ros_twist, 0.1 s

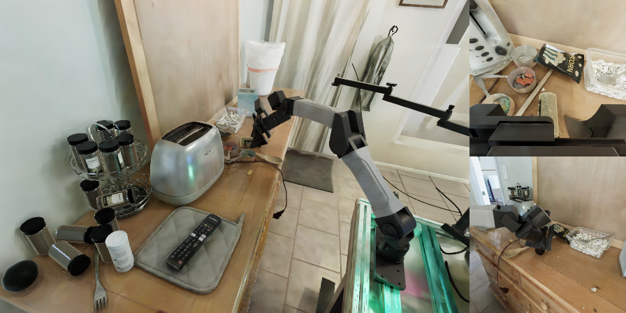R 552 -243 20, 74 30 -60, 42 -91 6, 68. Camera 233 592 511, 37 -76 -54, -89 -46 4

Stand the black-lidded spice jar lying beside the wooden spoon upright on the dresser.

twist: {linear: {x: 0.000, y: 0.000, z: 0.000}, angular: {x: 0.00, y: 0.00, z: 0.00}}
gripper: {position: 0.068}
